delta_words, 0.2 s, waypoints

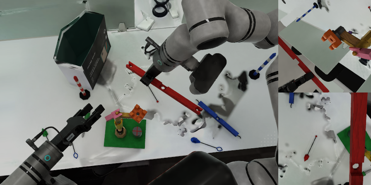R 23 637 293, -25 96 16, -57 -2 -82, 16. L -124 654 200, 58 24 78, -67 69 28, 54. Camera 1017, 0 93 36, 100 0 0

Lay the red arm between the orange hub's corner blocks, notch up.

R left 29 down 7 near 22 tipleft 1 close 16 L tipaway 0 open 1
